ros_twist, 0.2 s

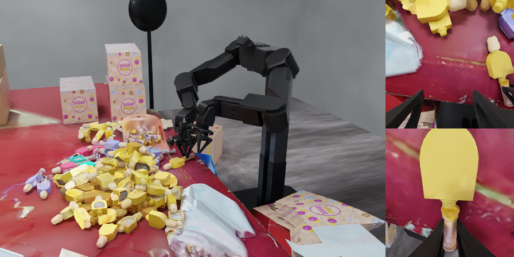R 432 121 29, -2 8 -100, 45 -89 -8, 16. L 442 276 128, 31 4 -95, 14 -99 0, 65. Camera 995 1745 787, -32 -88 -34, -94 35 0

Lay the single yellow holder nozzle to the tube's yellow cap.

right_twist: {linear: {x: 0.000, y: 0.001, z: -0.001}, angular: {x: -0.02, y: -0.01, z: -0.01}}
right_gripper: {position: 0.008}
left_twist: {linear: {x: 0.000, y: 0.000, z: 0.000}, angular: {x: 0.00, y: 0.00, z: 0.00}}
left_gripper: {position: 0.066}
